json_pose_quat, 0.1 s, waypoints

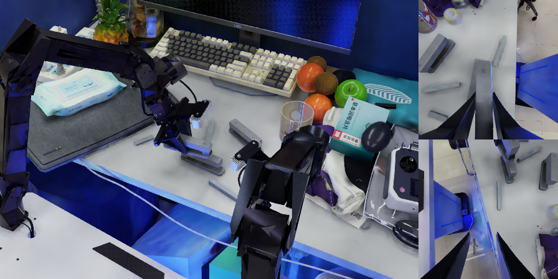R 263 -153 100, 8 57 -82, 99 -15 -1, 39. L 342 66 75, 8 -52 -85, -98 -19 2, 27. Camera -461 -510 1024, 61 39 -69, 54 -84 0
{"right": {"position": [0.263, -0.153, 0.100], "rotation": [0.200, -0.725, -0.621, -0.223], "gripper": 0.039}, "left": {"position": [0.342, 0.066, 0.075], "rotation": [0.183, 0.744, -0.609, 0.205], "gripper": 0.027}}

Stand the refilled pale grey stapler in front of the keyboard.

{"right": {"position": [0.263, -0.154, 0.100], "rotation": [0.204, -0.724, -0.618, -0.226], "gripper": 0.040}, "left": {"position": [0.373, 0.075, 0.074], "rotation": [0.153, 0.802, -0.534, 0.220], "gripper": 0.017}}
